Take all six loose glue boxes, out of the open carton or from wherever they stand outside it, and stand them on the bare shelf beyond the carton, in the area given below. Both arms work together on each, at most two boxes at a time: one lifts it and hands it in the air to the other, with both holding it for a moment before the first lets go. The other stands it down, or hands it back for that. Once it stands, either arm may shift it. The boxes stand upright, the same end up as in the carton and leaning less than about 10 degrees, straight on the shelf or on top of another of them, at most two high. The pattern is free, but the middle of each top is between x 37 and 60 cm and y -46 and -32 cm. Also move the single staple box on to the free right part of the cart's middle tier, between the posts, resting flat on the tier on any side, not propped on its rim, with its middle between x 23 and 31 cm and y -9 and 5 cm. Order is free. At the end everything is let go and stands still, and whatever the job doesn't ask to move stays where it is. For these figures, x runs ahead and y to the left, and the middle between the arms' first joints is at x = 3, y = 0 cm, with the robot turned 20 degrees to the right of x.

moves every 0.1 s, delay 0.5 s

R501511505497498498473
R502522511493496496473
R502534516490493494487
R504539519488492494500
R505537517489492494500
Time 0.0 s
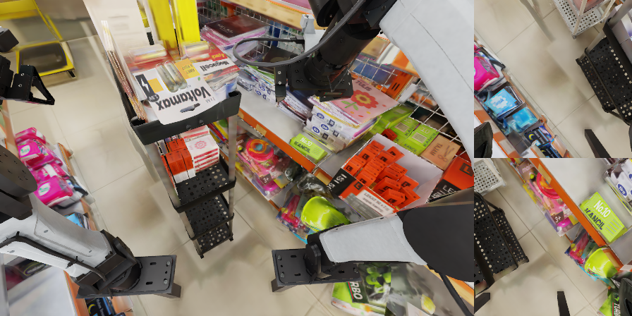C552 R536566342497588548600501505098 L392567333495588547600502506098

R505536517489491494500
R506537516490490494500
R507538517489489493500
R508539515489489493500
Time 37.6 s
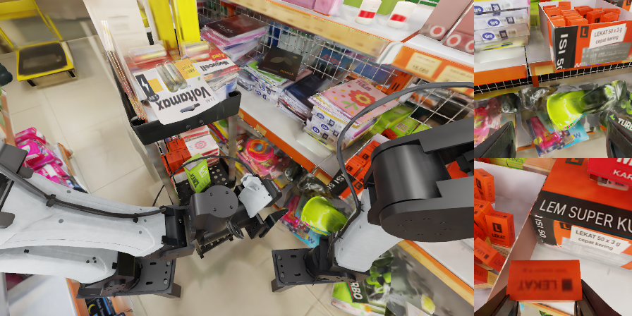C552 R629594287539560570586505449039 L527607301584526548549501413065

R464492528500486495500
R463493528500485495500
R463494528500483496500
R463496527500483496500
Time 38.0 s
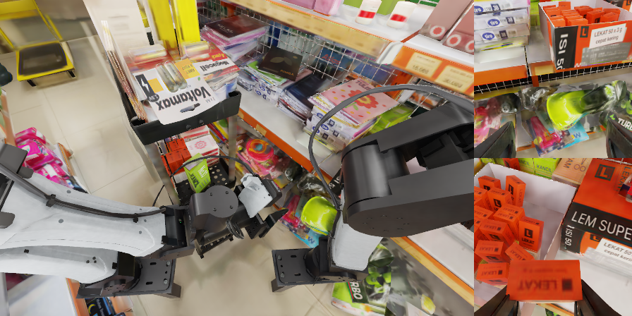C552 R620589293534559573590502457039 L527607301584526548549501413065

R463497526500482497500
R461497526500481497500
R467498521500483497500
R466499520500483498500 L509500505502499498500
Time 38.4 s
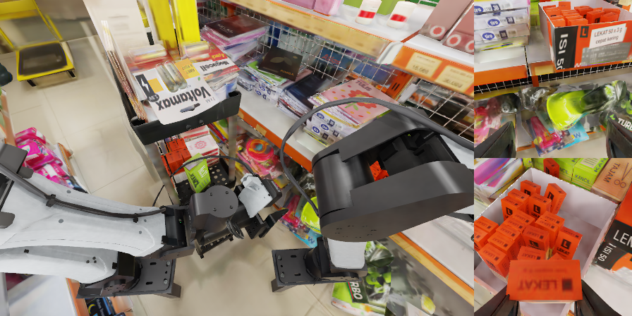C552 R609587302524559578596500471039 L527607301584526548549501413065

R463500519499482498500 L518499512503499495500
R467501516499484498500 L518501513503498496500
R466502513499484498500 L524495518504498494500
R462505512498483499500 L531487523506497491500
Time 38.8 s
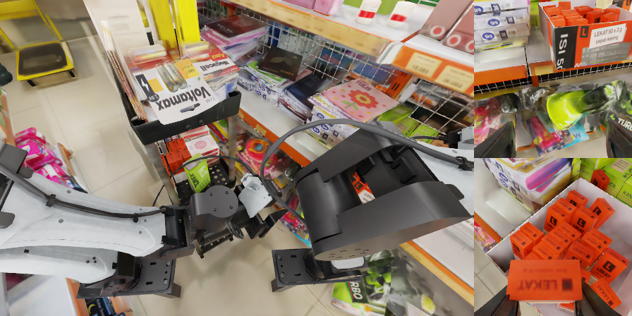C552 R597587312508559581600499491039 L527607301584526548549501413065

R468504509498486499500 L528489522506498492500
R467506506498485499500 L529492523506498493500
R463509505497483500500 L532491525507498491500
R469508503497486500500 L528492521506498493500
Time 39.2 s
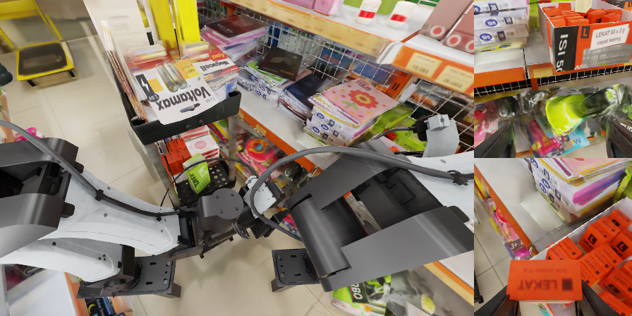C552 R586587319492559580599499511039 L531610303585522548549500413065

R472509499498487499500 L525494519506498494500
R474509497498488498500 L524491518506498493500
R473510496498488498500 L524491519506498493500
R479508496498490497500 L519494517505498495500
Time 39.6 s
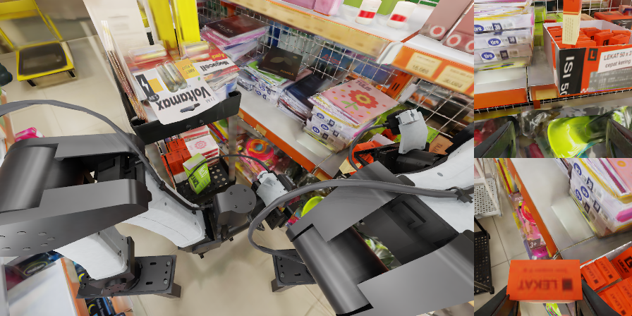C552 R575588323476560576595499531039 L540609309585511551552499414065

R483507494499493498500 L516493515504498496500
R486506494499495498500 L515492514504499496500
R487505494500496498500 L513491513504499496500
R489504494500497498500 L511493512504499496500
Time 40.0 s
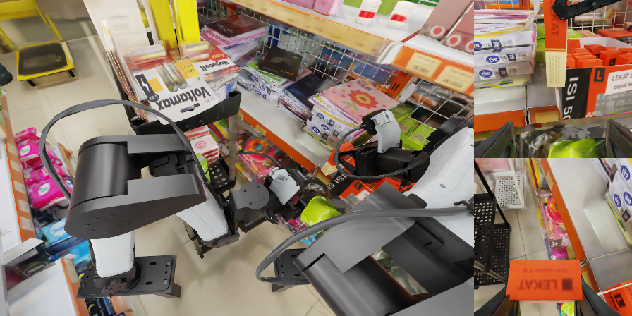C552 R565591324463561570589502545039 L548609314585502553553499415065

R490504494499498498500 L511493511503499497500
R490504494 L511494511503499497500
R490504494498498499500 L511493511503499497500
R493503495 L509494510503499497500
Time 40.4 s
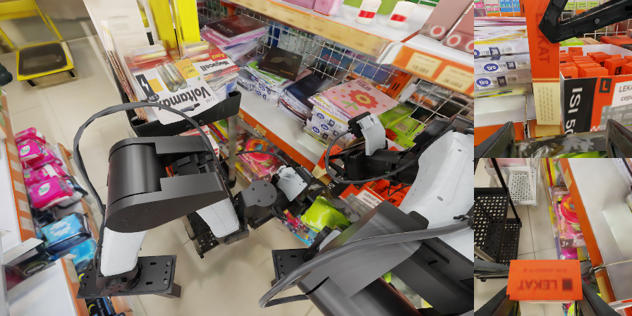C552 R560593323458562566585502552039 L553609317584498554554500416065

R496502496 L507493508503499498500
R497502496 L505493507503499498500
R498502496 L504493506502499498500
R498501497 L504494506
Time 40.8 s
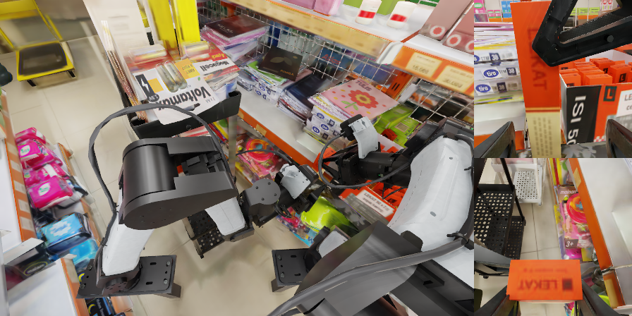C552 R556594322457563564583501555039 L556608319584495554554499416065

R498501497 L504494506
R498501497 L504493506
R498501497 L504494506
R498501497 L504493506
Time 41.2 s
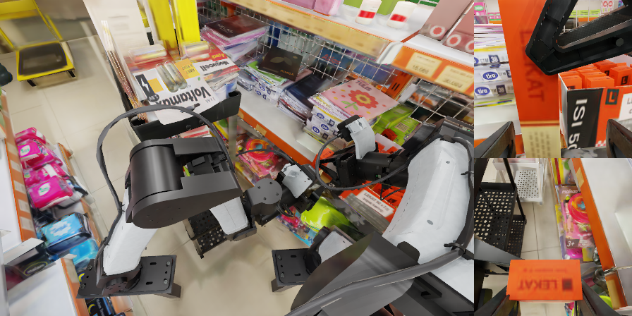C552 R555594322457563564583500556039 L557608320584493555555500416065

R498501497 L504493506
R498501497 L504493506
R499501498 L504493506
R499501498 L504493506
L502496505
L501499503
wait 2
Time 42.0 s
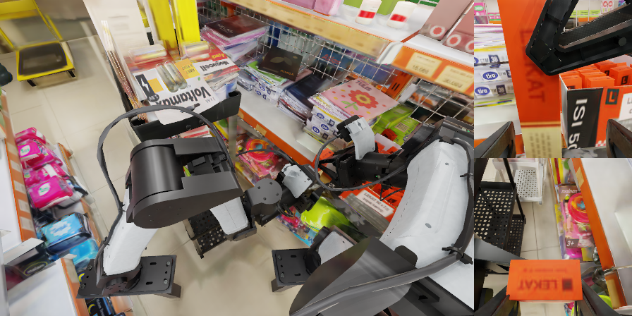C552 R555594321457564564583500556039 L557608320584493555555500416065

hold
hold
L499499502500500500495
L496500504500500500495
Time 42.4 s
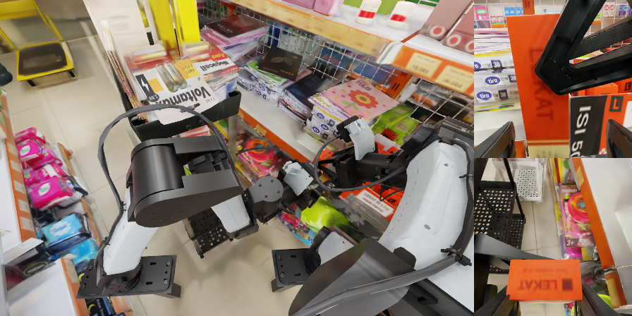C552 R555594321457564564583500556039 L557607321583492555555500417065

L496500505500500500490
L497501502500501500490
L499501498500501500490
L500501496500502501490
L500502497499502501490
L500502496499502501490
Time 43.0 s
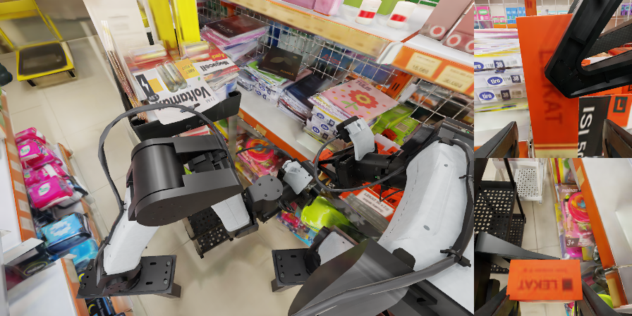C552 R555594321457564564583500556039 L557607323582491556556500417059

L500502497500502501490
L500502497499501501490
L500502497499501501490
L500502497499501501490
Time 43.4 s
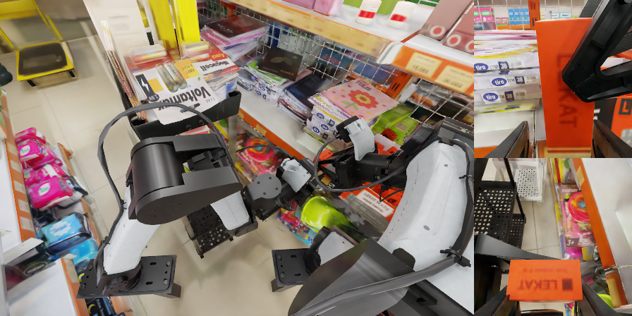C552 R555594321457564564583500556039 L556607324582491557557500418043

L499502498499501501490
L498502499499500501490
L498502499499499501490
L498502500499499501495
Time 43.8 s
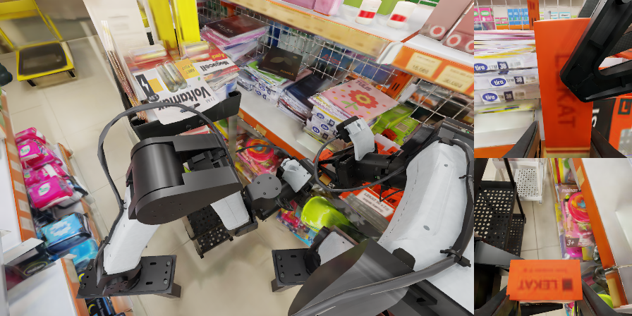C552 R555594321457564564583500556039 L557607324582491556556500417028

L498502500499499501495
L498502499499499501495
L498502499499499501505
L498502500
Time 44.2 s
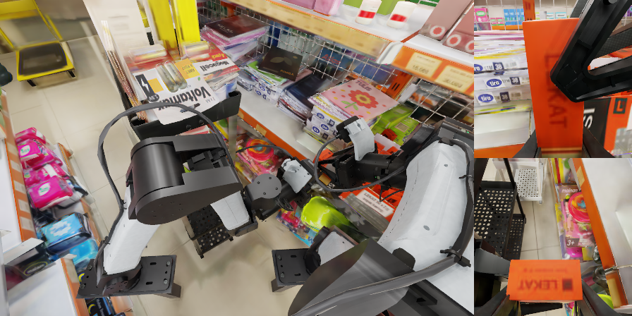C552 R555594321457564564583500556039 L557607323583491554555500416020

L498502500
L498502499
L498502500
L498502499
L498502499
L498502500
L498502499
L498502499
R501500500500500500522 L498502500
R500500499500500500522 L498502499
R499499501498500498512 L498501499
R499498502496499497500 L498501499
R499497502493500496500 L498501499
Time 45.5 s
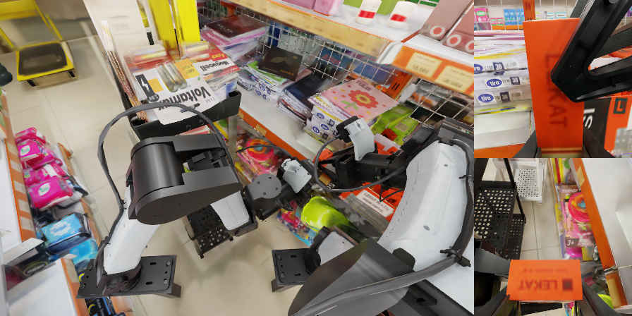C552 R555594321457564564583499556039 L557607323583491554555500416020

R501494504493502495500 L498501499
R504492505496503496500 L498501499
R506493506498504497500 L498501499
R506493506500503498500 L498501499
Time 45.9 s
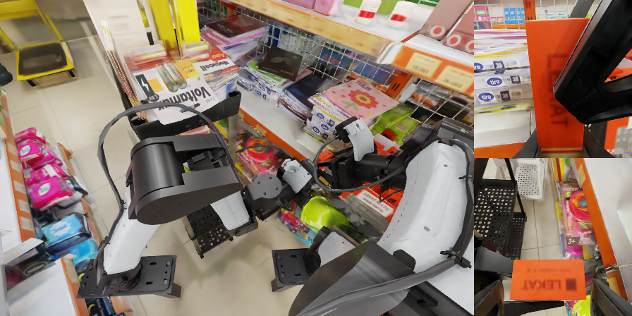C552 R554595320457565563583500556059 L557607323583491555555500416020

R504492506 L498500499
R504491505 L499500498
R503491506 L499500498
R503490506 L499499498
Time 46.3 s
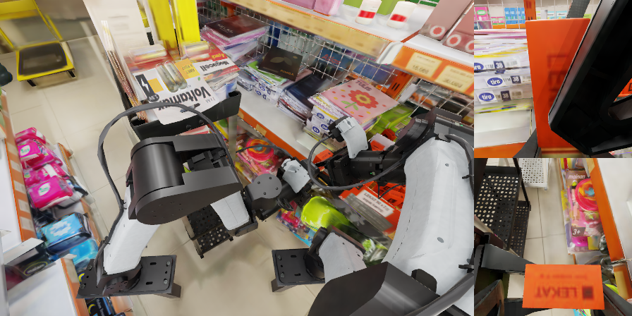C552 R553596320459571557582502557059 L557607323583491555555500417020

R503490506 L499499498
R503490506 L499499498
R503490506 L499499498
R503490506 L499499498
